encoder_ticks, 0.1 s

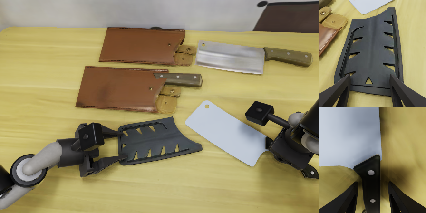R joints -37 45 -57 -109 16 85 -32, 377 -201 14, -6 -10 -99, 80 -60 1, 40. L joints -11 75 -46 -106 29 -17 -34, 365 173 19, 29 -80 -52, -95 -32 -3, 51. Camera 252 55 552, 38 6 -92, 7 -100 -3
1623,2557,1405,808,2230,3018,1682,40,1919,2899,1527,843,2379,1849,1659,51

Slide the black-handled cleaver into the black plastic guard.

1623,2555,1404,806,2229,3007,1682,40,1928,2893,1523,853,2373,1861,1667,51
